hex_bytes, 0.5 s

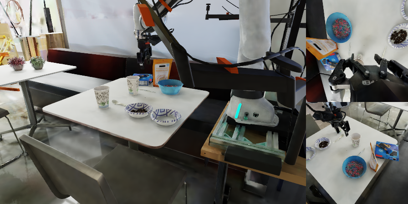R -45 259 1200, 6 99 15, -41 16 -90, 80. Camera 464, 0 38 93, 100 0 0

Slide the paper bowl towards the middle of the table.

9BEA4C78A7C8824A24190
